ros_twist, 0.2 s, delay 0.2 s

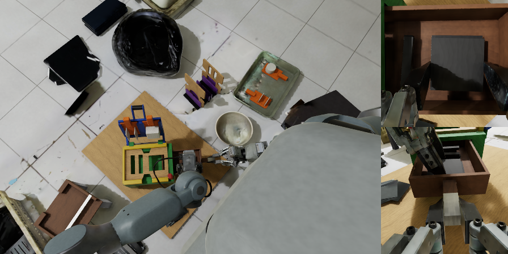R 202 -155 138, 64 67 -38, 73 -69 0, 16. L 255 -89 136, 29 -28 -91, -69 -72 0, 56. Camera 123 51 1200, 21 -23 -95, -75 -67 0

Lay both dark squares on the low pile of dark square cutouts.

right_twist: {linear: {x: 0.000, y: 0.000, z: 0.000}, angular: {x: 0.00, y: 0.00, z: 0.00}}
right_gripper: {position: 0.000}
left_twist: {linear: {x: -0.010, y: 0.006, z: 0.076}, angular: {x: 0.10, y: 0.12, z: 0.00}}
left_gripper: {position: 0.014}
